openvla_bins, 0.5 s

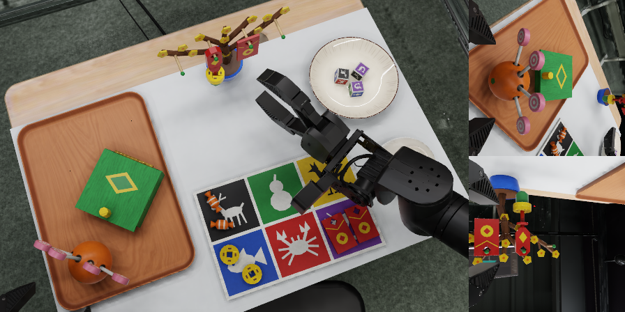R 48 -126 815, -73 -65 23, -2 -31 -95, 79. L -281 231 752, 28 -48 83, 93 36 -10, 95. Camera 877, 0 -26 -96

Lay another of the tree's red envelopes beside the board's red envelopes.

121 115 129 137 123 129 190 128 128 128 128 128 128 224
